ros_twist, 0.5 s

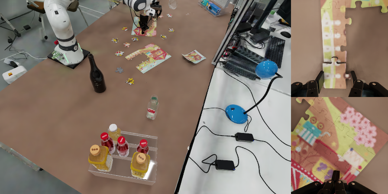R 300 49 16, -1 1 -100, 88 -47 -1, 0. L 288 323 16, 1 1 -100, -92 -39 -2, 54. Camera 851 -1140 873, -20 53 -82, 90 44 6

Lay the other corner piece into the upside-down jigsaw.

right_twist: {linear: {x: 0.000, y: 0.000, z: 0.000}, angular: {x: 0.00, y: 0.00, z: 0.00}}
right_gripper: {position: 0.000}
left_twist: {linear: {x: -0.002, y: -0.001, z: 0.000}, angular: {x: 0.00, y: 0.00, z: 0.00}}
left_gripper: {position: 0.015}
